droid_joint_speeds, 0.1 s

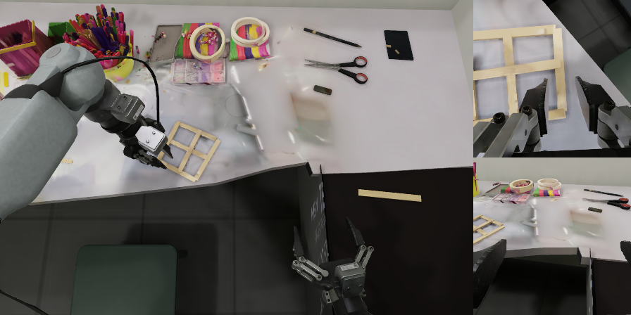R joints -101 77 33 126 11 -10 -5, 421 -199 153, 95 16 -27, 17 -99 0, 100. L joints -9 -69 52 -40 -12 -15 82, 574 114 46, -19 -37 -91, -89 47 0, 24. Camera 322 -13 854, 31 -4 -95, -1 -100 4

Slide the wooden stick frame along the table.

[0.00, 0.00, 0.00, 0.00, 0.00, 0.00, 0.00, 0.00, 0.00, 0.00, 0.03, -0.01, -0.03, 0.01, -0.01, 0.77]
